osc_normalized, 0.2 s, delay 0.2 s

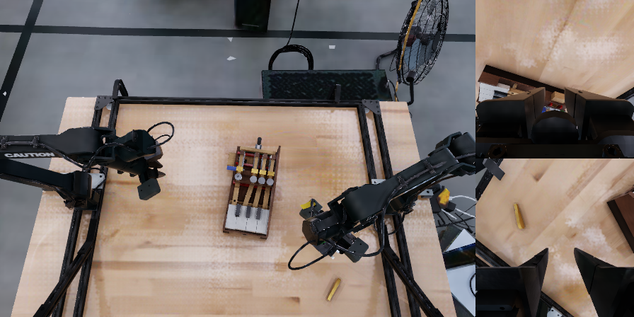R -122 -233 103, -9 6 -99, 69 72 -2, 40. L 45 219 157, 16 -48 -86, 94 35 -2, 21. Camera -321 20 1040, 42 -1 -91, 1 -100 2

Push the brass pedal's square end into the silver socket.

[-0.221, -0.087, -0.069, -0.022, -0.066, 0.082, 0.01, 0.000, 0.000, 0.000, 0.000, 0.000, 0.000, 0.51]
